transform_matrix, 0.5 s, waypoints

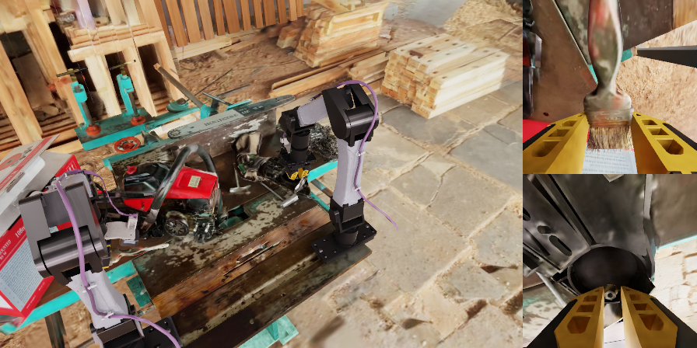R 287 -340 37, 3 -1 -100, -23 -97 1, 16. L 240 298 82, -3 2 -100, -96 27 4, 46. Camera -432 224 837, 65 -38 -66, -51 -86 0
right matrix: 0.972 -0.232 0.030 0.287 -0.231 -0.973 -0.013 -0.340 0.032 0.006 -0.999 0.037; gripper: 0.016
left matrix: -0.274 -0.961 -0.034 0.240 -0.962 0.274 0.020 0.298 -0.010 0.039 -0.999 0.082; gripper: 0.046

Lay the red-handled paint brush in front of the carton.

right matrix: 0.971 -0.232 0.051 0.293 -0.231 -0.973 -0.017 -0.340 0.054 0.004 -0.999 0.035; gripper: 0.000
left matrix: -0.311 -0.950 -0.007 0.292 -0.950 0.311 0.006 0.316 -0.003 0.009 -1.000 0.057; gripper: 0.000
